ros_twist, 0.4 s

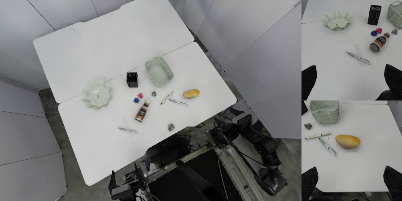R 110 -309 224, 78 2 -62, 4 -100 1, 98. L 99 282 252, 84 -10 -53, -13 -99 -3, 98. Camera 204 111 924, 21 -12 -97, -43 -90 2

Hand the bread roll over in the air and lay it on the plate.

right_twist: {linear: {x: 0.110, y: 0.024, z: -0.003}, angular: {x: 0.76, y: 0.57, z: -0.65}}
right_gripper: {position: 0.098}
left_twist: {linear: {x: 0.000, y: 0.000, z: 0.000}, angular: {x: 0.00, y: 0.00, z: 0.00}}
left_gripper: {position: 0.098}
